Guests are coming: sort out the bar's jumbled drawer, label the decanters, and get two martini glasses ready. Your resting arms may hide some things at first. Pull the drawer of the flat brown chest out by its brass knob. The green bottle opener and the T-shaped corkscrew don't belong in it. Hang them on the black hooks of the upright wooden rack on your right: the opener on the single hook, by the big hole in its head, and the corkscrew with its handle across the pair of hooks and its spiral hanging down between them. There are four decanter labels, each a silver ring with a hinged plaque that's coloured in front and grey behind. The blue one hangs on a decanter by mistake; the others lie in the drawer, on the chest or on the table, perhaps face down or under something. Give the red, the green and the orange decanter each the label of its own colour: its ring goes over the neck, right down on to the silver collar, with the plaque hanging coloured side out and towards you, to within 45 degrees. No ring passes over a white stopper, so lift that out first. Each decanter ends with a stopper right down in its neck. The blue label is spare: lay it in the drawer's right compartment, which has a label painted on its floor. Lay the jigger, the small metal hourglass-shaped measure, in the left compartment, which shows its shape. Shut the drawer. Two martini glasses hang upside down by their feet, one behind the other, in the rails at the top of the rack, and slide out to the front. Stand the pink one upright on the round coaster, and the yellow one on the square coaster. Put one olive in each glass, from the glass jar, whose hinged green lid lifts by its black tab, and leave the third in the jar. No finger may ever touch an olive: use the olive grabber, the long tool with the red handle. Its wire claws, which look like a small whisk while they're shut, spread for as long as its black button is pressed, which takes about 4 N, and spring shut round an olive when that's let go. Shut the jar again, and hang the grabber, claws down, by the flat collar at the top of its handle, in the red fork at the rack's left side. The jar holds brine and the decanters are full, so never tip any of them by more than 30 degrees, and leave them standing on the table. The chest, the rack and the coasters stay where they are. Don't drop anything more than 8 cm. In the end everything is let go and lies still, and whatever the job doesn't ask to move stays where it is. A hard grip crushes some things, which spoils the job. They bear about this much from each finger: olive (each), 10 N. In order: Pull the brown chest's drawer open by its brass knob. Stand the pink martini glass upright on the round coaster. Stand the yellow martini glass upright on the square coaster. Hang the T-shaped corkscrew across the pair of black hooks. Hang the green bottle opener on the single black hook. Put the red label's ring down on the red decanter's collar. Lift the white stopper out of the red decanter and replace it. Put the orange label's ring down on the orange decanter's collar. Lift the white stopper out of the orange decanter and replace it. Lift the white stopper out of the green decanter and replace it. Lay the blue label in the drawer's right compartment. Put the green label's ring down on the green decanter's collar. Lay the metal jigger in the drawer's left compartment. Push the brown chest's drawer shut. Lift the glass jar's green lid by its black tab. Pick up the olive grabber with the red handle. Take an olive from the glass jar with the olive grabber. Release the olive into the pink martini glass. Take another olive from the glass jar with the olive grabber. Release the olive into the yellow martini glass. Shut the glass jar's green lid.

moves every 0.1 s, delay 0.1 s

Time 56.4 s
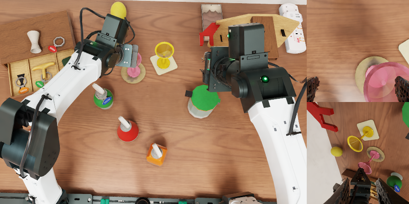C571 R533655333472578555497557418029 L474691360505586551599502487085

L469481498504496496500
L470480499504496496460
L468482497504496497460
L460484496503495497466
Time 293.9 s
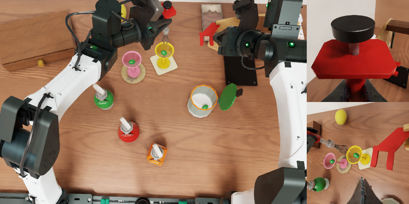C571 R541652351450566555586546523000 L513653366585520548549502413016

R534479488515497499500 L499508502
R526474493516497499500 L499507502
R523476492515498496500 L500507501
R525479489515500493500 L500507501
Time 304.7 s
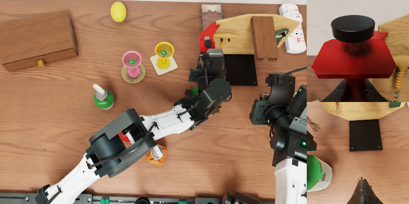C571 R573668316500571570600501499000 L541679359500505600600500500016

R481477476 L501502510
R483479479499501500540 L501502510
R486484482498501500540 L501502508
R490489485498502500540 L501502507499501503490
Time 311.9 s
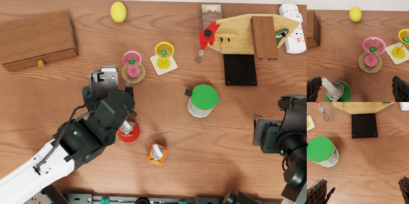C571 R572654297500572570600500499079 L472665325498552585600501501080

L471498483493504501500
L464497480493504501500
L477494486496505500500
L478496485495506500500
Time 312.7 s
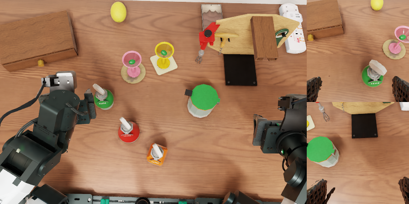C571 R572654297500572570600500499079 L449661316496562578600502504080

L478490485495507500500
L473484484496506499500
L484480490500508498500
L490481492501510498500
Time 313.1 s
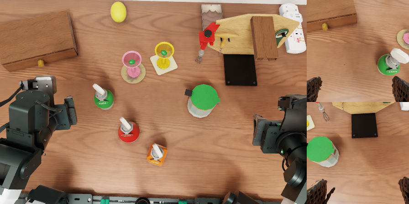C571 R572654297501572570600500499079 L438661311494568573600503506080

L492485491500510499500
L492485492500509499500
L495484494501509499500
L498485495501508499500
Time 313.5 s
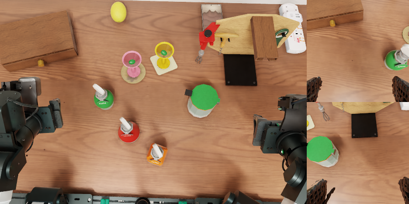C571 R572654297501572570600500499079 L431660308495571570600502505080

L500486496502508500500
L500487497502507500500
L499488497502506500500
L499487497502506500500
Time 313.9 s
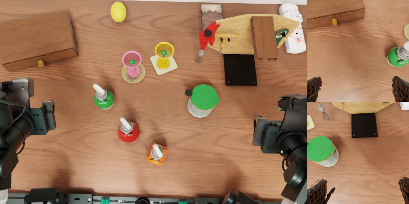C571 R572654297501572570600500499079 L428659307497572569600502503080

L499487497502506500500
L501488499502506500500
L504489500503505500500
L506490501503505500500
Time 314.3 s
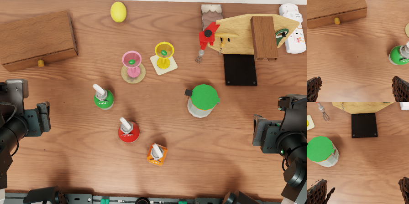C571 R572654297501572570600500499079 L426658306497573569600502502080

L505490500503504499500
L505491501502504499500
L505491501502504500500
L504492501502503500500
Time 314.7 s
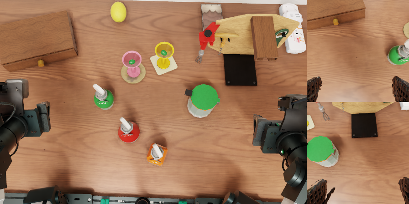C571 R572654297501572570600500499079 L426657306498572569600502501080

L503495500
L502498500
hold
hold
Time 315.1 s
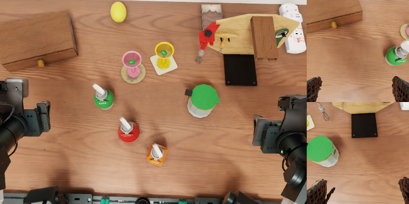C571 R572654297501572570600500499079 L427655306500571570600502498080

hold
hold
hold
hold
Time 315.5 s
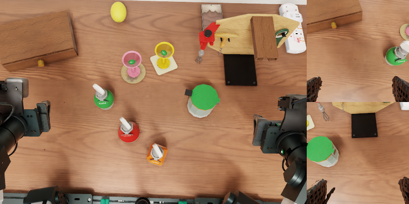C571 R572654297501572570600500499079 L427655306500571570600502498080

hold
hold
hold
hold
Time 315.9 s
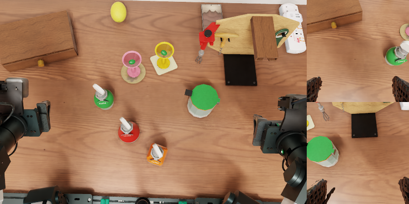C571 R572654297501572570600500499079 L427655306500571570600502498080

hold
hold
hold
hold
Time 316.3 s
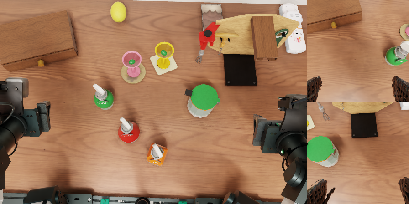C571 R572654297501572570600500499079 L427655306500571570600502498080

done
